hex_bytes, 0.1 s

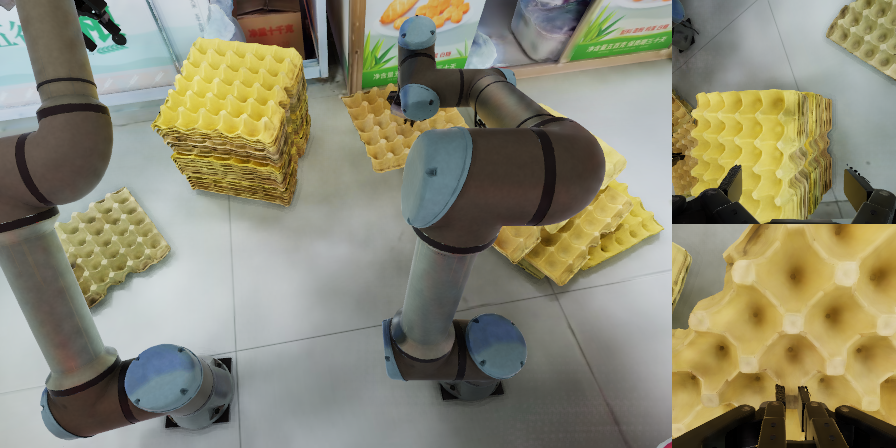R 191 801 783, 11 97 20, -88 0 47, 13. L -493 527 747, 49 86 -11, -85 50 17, 87. Camera 962, -1 87 50, 100 1 0

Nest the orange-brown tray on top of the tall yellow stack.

84681F6E37CD7FF738FFF800800800800800800000
